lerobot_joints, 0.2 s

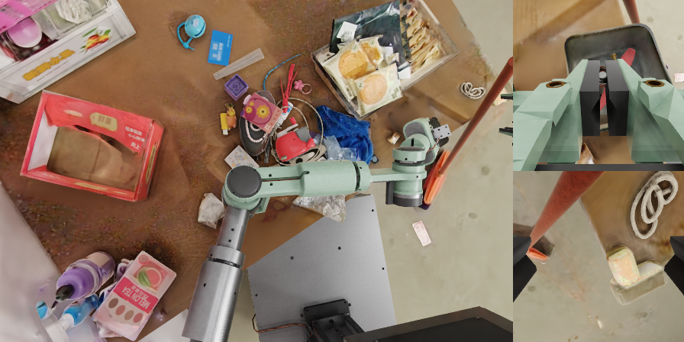R joints 117 -50 -86 -118 53 120 -52, 396 -453 79, 27 -1 -96, 96 -2 27, 75. L joints 18 105 -12 -71 -53 51 -22, 378 -246 71, 12 -62 -78, -98 -19 0, 4. Camera 352 299 960, 1 -10 -100, -17 -98 9
{"right_j1.pos": 117.2, "right_j2.pos": -50.3, "right_j3.pos": -86.2, "right_j4.pos": -117.5, "right_j5.pos": 53.4, "right_j6.pos": 120.2, "right_j7.pos": -51.9, "right_grip.pos": 100, "left_j1.pos": 18.3, "left_j2.pos": 104.9, "left_j3.pos": -11.5, "left_j4.pos": -71.0, "left_j5.pos": -52.6, "left_j6.pos": 51.3, "left_j7.pos": -22.4, "left_grip.pos": 5}

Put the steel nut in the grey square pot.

{"right_j1.pos": 117.2, "right_j2.pos": -50.3, "right_j3.pos": -86.2, "right_j4.pos": -117.5, "right_j5.pos": 53.4, "right_j6.pos": 120.2, "right_j7.pos": -51.9, "right_grip.pos": 100, "left_j1.pos": 18.4, "left_j2.pos": 106.1, "left_j3.pos": -11.1, "left_j4.pos": -68.1, "left_j5.pos": -53.8, "left_j6.pos": 50.1, "left_j7.pos": -20.6, "left_grip.pos": 0}
